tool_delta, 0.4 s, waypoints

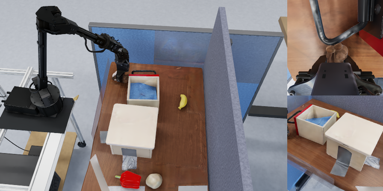R -99 816 694, 0 100 0, -15 0 -99, 31. Camera 834, -1 81 59, 100 1 0

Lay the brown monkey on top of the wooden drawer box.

R503498464500502500469
